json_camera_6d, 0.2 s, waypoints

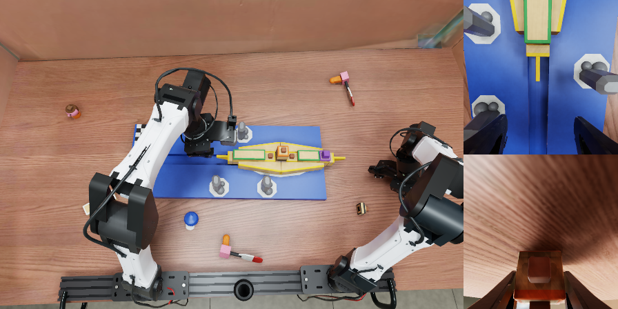R 525 111 903, 41 57 71, 56 -77 30, 37. L -64 -23 829, 24 35 91, -2 93 -36, 57. Camera 909, 0 -36 -93
{"right": {"position": [0.525, 0.111, 0.903], "rotation": [-0.716, -0.279, 0.639, 0.565, -0.771, 0.296], "gripper": 0.037}, "left": {"position": [-0.064, -0.023, 0.829], "rotation": [0.971, -0.068, -0.227, -0.019, 0.933, -0.359], "gripper": 0.057}}

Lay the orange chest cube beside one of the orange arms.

{"right": {"position": [0.525, 0.111, 0.903], "rotation": [-0.716, -0.279, 0.640, 0.565, -0.770, 0.296], "gripper": 0.017}, "left": {"position": [-0.064, -0.023, 0.829], "rotation": [0.971, -0.068, -0.227, -0.019, 0.933, -0.360], "gripper": 0.057}}
